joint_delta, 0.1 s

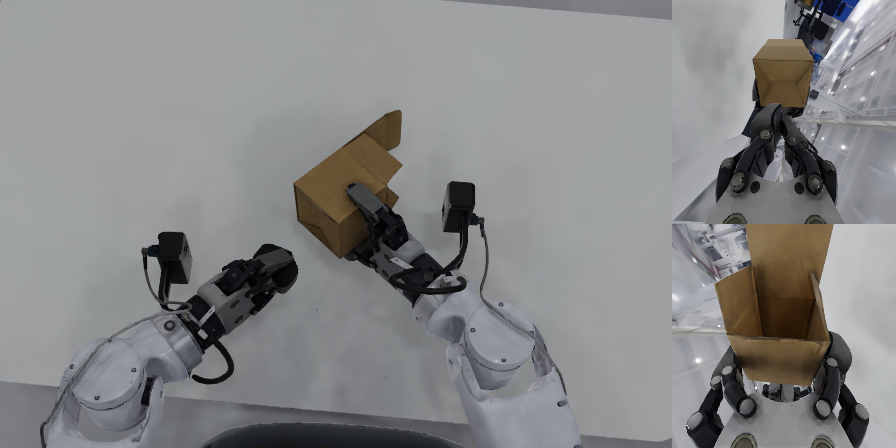R joints -91 -79 69 -95 14 9 24, 412 -1 148, 66 72 -24, -34 0 -94, 92. L joints 110 -88 -87 -112 -5 15 -41, 342 71 170, 68 -69 -26, 40 5 91, 0. Camera 214 1 1211, 16 1 -99, 7 -100 0

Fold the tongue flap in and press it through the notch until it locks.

R500500503500500501499460 L501501500499499500499500
